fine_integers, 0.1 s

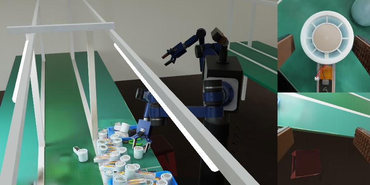R 324 -502 408, 77 2 -63, 31 -88 35, 75. L 406 142 46, 17 42 -89, 93 -37 0, 74. Base. Camera 151 1874 1104, 14 -92 -37, -99 -15 0
32377,-50179,40834,25977,6649,12366,7491,40582,14210,4575,-23341,-15844,-5614,7378,0,0,0

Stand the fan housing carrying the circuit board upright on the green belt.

32375,-50185,40817,25986,6630,12364,7492,40710,14305,4467,-23331,-15854,-5613,4416,-4,8,3
